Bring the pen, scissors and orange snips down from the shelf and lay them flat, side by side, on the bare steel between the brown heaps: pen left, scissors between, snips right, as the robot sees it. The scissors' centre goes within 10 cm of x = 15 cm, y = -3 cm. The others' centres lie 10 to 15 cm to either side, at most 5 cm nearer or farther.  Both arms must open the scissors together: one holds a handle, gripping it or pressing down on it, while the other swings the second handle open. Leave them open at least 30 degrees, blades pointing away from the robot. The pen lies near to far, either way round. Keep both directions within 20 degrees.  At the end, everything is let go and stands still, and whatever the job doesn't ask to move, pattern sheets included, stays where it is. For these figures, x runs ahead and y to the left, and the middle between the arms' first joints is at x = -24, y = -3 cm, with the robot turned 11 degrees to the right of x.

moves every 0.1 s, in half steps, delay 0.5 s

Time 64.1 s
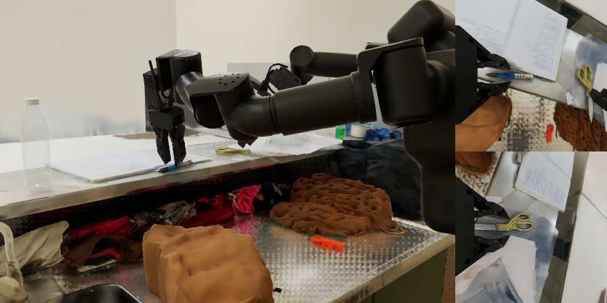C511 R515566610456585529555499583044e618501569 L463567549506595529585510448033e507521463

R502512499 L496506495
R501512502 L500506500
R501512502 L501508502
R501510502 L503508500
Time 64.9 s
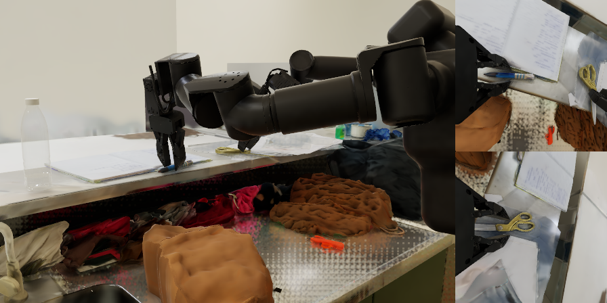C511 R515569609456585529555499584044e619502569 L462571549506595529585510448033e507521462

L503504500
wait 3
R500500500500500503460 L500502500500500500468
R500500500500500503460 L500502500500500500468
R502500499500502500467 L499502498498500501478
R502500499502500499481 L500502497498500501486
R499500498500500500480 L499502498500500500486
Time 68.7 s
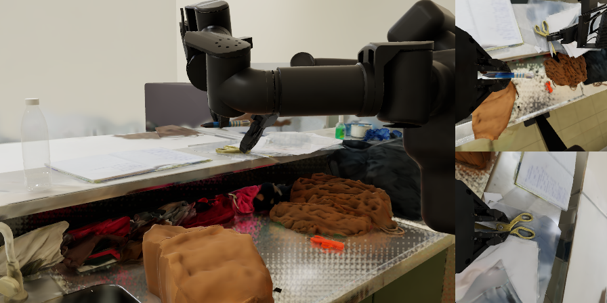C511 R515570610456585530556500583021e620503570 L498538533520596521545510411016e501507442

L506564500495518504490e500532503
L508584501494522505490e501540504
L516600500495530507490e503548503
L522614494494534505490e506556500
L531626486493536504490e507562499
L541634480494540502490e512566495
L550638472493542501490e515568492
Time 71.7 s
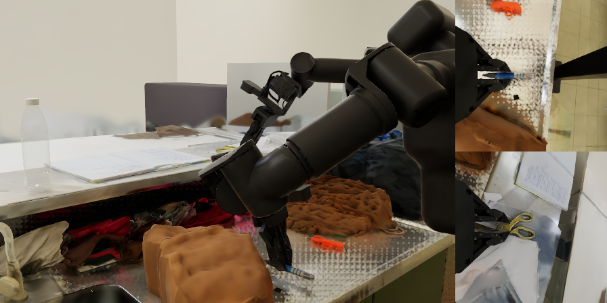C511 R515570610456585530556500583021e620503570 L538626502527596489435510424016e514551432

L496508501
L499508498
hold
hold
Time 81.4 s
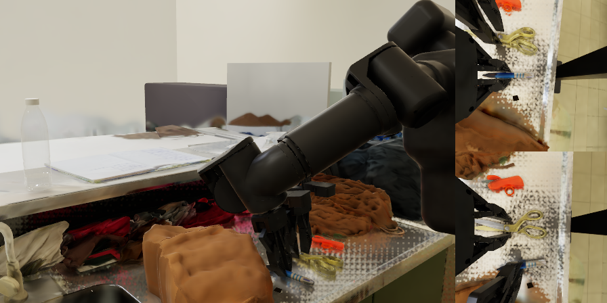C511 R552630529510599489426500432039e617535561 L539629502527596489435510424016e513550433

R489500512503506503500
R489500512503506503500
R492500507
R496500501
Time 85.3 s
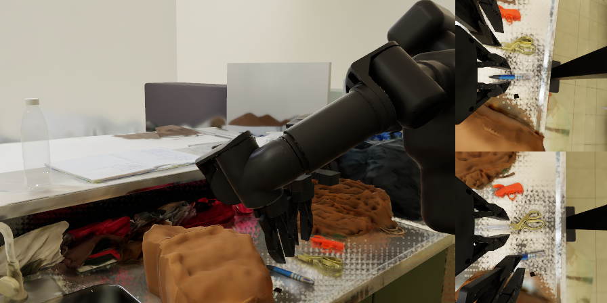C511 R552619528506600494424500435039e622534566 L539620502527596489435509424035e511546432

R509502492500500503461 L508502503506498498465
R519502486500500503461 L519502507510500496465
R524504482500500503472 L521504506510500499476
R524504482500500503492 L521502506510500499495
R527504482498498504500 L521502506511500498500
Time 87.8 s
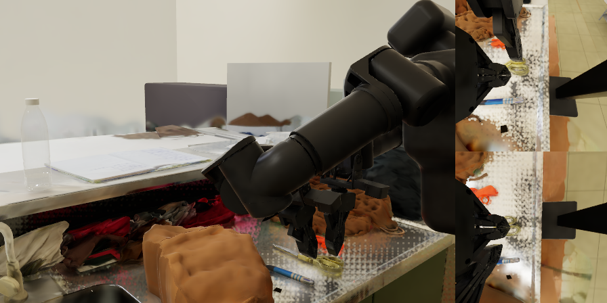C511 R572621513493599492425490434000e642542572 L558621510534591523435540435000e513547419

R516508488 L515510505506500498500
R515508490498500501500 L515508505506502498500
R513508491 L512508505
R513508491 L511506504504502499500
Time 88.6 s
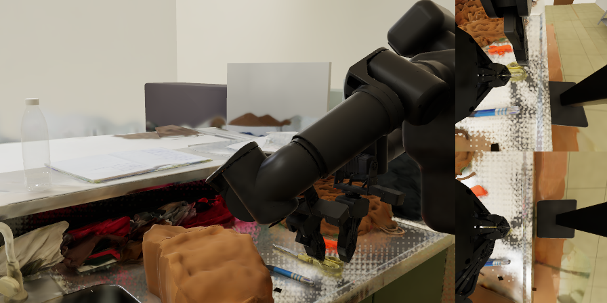C511 R579624509490599491426487434000e647545572 L563624513537588531435548441000e515549417

R502510499 L502510499
R500512500 L502510499
R500512500 L503510497
R502510499 L503510497
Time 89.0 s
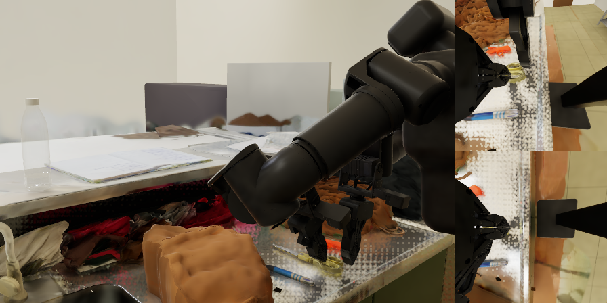C511 R580625507489599491426486434000e649546572 L565624514537587533435549442000e516550418

R502508499 L502508496
R502506499 L502508496
R500508497 L502510493
R500508497 L501514492
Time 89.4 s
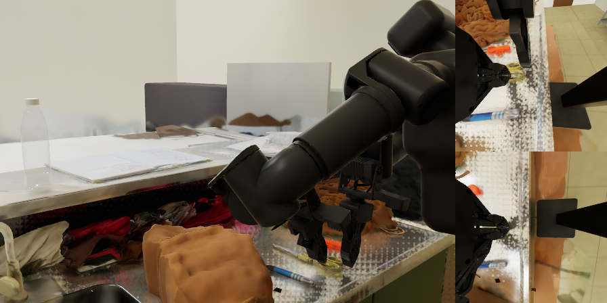C511 R580627508489599491426486434000e649546571 L565626514537587533435549442000e516550418

R502508499 L501516489
R502508499 L498518486
R502508499 L497518484
R500506497 L497518484
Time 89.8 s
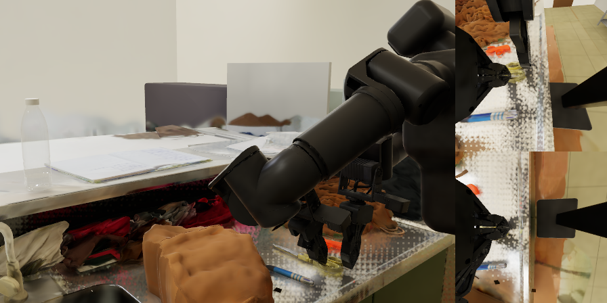C511 R580628508489599491426486434000e649547571 L565626514537586533435550443000e516551418

L498518486
L498518486
L497518484
L497518484
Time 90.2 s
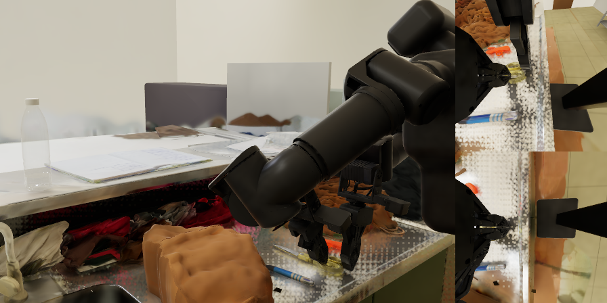C511 R580629508489599491426486434000e649547571 L565626514538586535436551443000e516551417

L498518486
L498518486
L497518484
R498500504 L497518484
R495500507 L498518486
R491498511 L498518486
R486498515 L497518484
R483496517 L497518484
R483496517 L498518486
R482496519 L498518486
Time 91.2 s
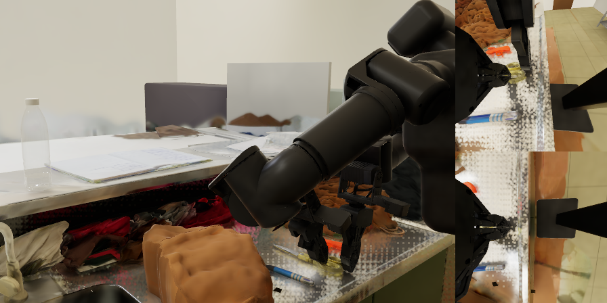C511 R580630508489599491426486434000e649547571 L565626514538586535436552443000e516551417

R482494521501498502500 L498518486
R487494525501494502500 L498518486
R491494526501492504500 L498518486
R503496524501492502500 L500518484
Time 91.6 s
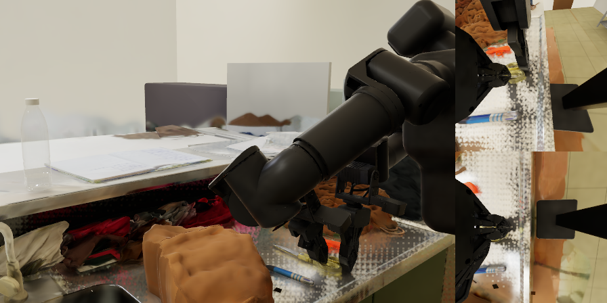C511 R580630510491599490426487434000e648546571 L565626514538586535436552443000e516551417

R504498526500492500500 L500518484
R506498524500490500500 L498518486
R505500527502492499500 L498518486
R504500526502492499500 L500518484
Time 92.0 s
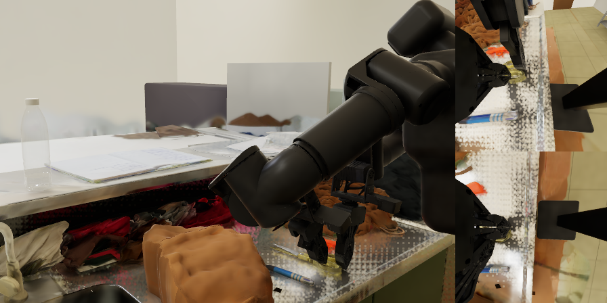C511 R578630512490599490429486431000e648544572 L565626515538586535436551443000e516551417

R503498524501490502500 L500518484
R503498524501490502500 L498518486
R503498527502492499500 L498518486
R500498518 L500518484
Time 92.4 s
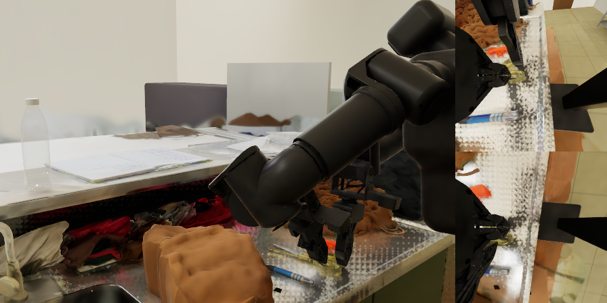C511 R579630517491599489435486426000e649541574 L565626515538586535436551443000e516551417

R499498517500496500500 L500518484
R500498516500492500500 L498518486
R499498520 L498518486
R499498517501496502500 L500518484
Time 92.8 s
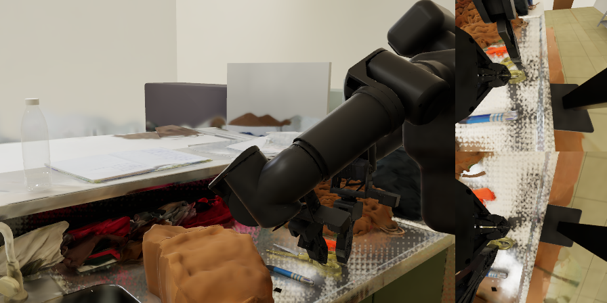C511 R580630520492599488440486421000e649539575 L565626515538586535436551443000e516551417

R500500518500492500500 L500518484
R500500518502494499500 L498518486
R498498513 L498518486
R498496501 L500518484
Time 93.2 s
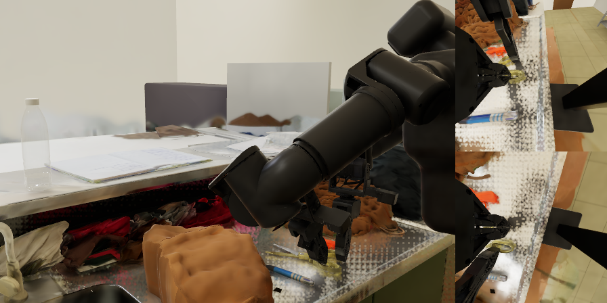C511 R580630523492599488443486419000e649537576 L565626515538586535436551443000e516551417

R500498503 L500518484
L498518486
L498518486
L500518484
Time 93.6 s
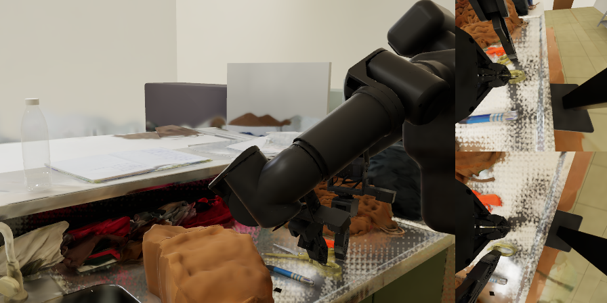C511 R580630526493599488447486417000e649536577 L565626515538586535436551443000e516551417

L500518484
L498518486
R499480498 L498498486
R499460496 L500478484
R501428504 L489440478
R506408516 L477410477
R499440517 L475444490
R494480508 L486484499
hold
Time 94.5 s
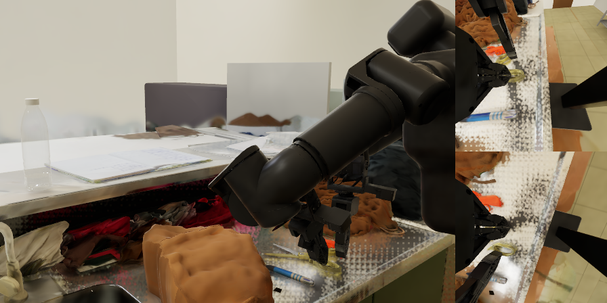C511 R581627525494599488447487416000e649534577 L565626513538587533435550442000e516550417

hold
hold
hold
R527468524498500501540 L479468470503500500540
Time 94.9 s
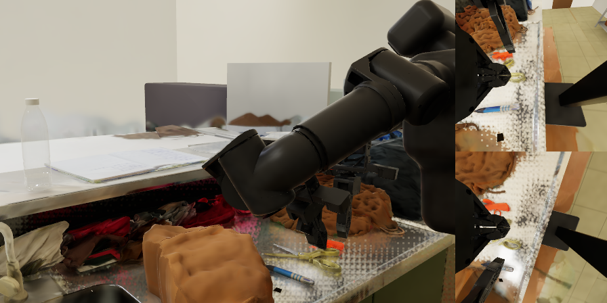C511 R581615528493599488446487417000e654528580 L563614509538587532435550442000e513541411

R552436550498500501540 L460436439503500500540
R555420569501502502540 L444426424500498503540
R555418569503500503540 L444426424497498503540
R555420569503500503540 L443426423498500504540
R555420566501502502540 L441426427501500504540
R555420566501502502539 L440426425498498504539
R554420567503502503526e573474483 L441424427498498504527
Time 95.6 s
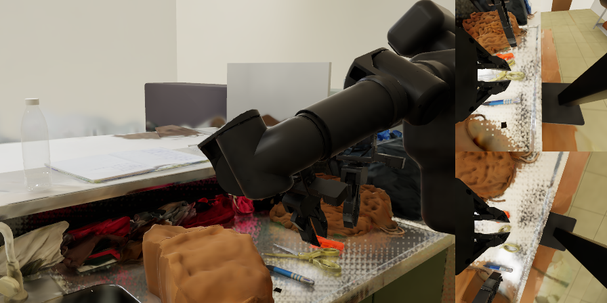C511 R591605535494599487447486416038e663522581 L557603500539586534436551443038e512529403

R528452544503502503514e543490489 L460456458501498504514
R503486516501502502505 L477488489501496504505
hold
hold
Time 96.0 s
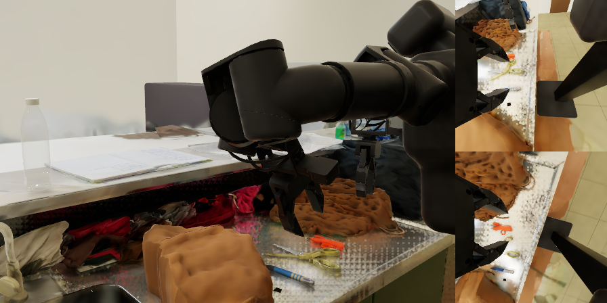C511 R602591546494599487447486416083e677514582 L549589486539586533436551443082e514510392

hold
hold
hold
hold
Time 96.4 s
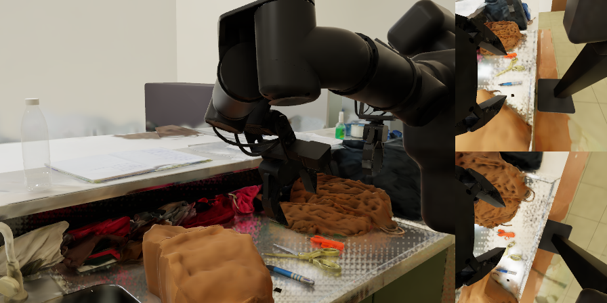C511 R607582553493599489447486416104e685511580 L543582479537587534435550443104e519497386

hold
hold
hold
hold
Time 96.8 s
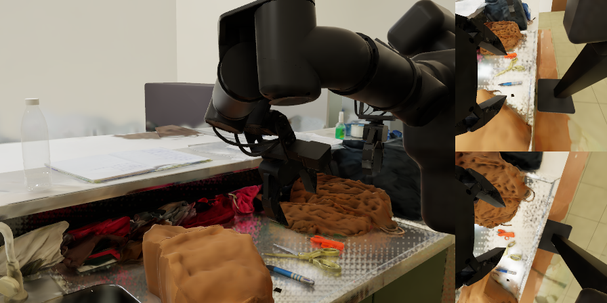C511 R607582553493599488447486416104e685511580 L543582479537586534435550442104e519497386

hold
hold
hold
hold
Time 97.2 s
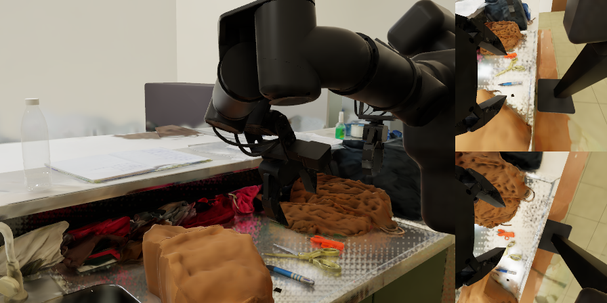C511 R607582553493599488447486416104e685511580 L543582479537586534435550442104e519497386

done
